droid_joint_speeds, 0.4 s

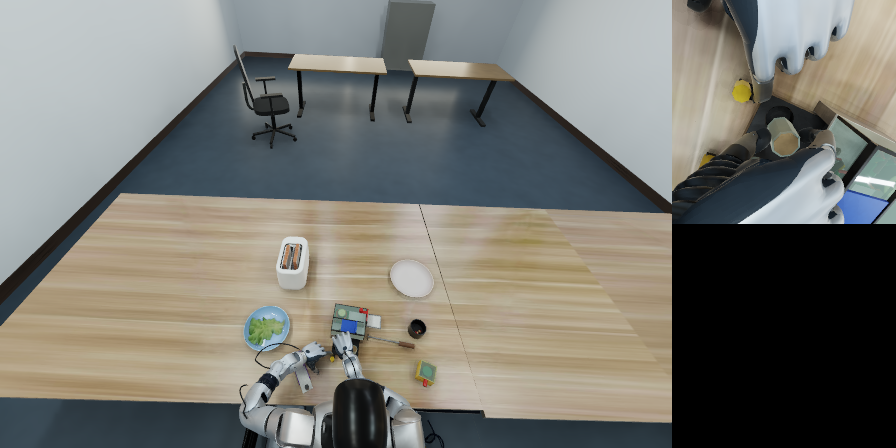R joints -24 -9 61 1 -85 43 35, 286 36 47, 19 7 -98, 91 37 21, 24, tips 6 79 134, 7 117 134, -5 80 89, -20 82 88, -33 86 82. L joints -15 51 -39 10 30 -29 -10, 223 97 17, -30 -37 -88, 77 -63 1, 71, tips -11 58 136, -15 147 129, 7 81 87, 20 83 85, 34 87 79. Camera -50 65 1147, 68 1 -74, 6 -100 3

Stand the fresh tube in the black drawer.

[0.00, 0.00, 0.00, -0.01, 0.00, 0.00, 0.00, 0.89, 0.000, 0.000, 0.000, 0.000, 0.000, 0.000, 0.000, 0.000, 0.000, 0.000, 0.000, 0.000, 0.000, 0.000, 0.000, 0.00, 0.00, 0.00, 0.00, 0.00, 0.00, 0.00, 0.23, -0.001, -0.002, 0.000, 0.000, 0.000, 0.000, 0.000, 0.000, 0.000, 0.000, 0.000, 0.000, 0.000, 0.000, 0.000]
